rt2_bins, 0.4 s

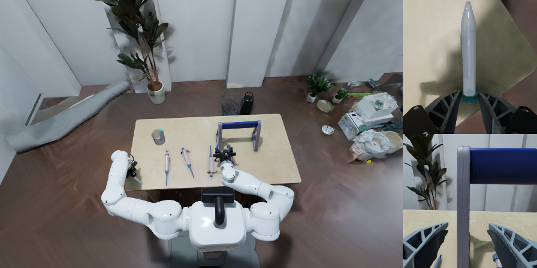R 545 -68 148, 99 9 -14, 9 -100 0, 53. L 375 553 17, 3 4 -100, -79 61 1, 21. Camera -183 43 1381, 55 2 -83, 2 -100 -1

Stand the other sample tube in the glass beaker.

0 121 118 120 124 184 127 80 127 128 128 128 128 127 255
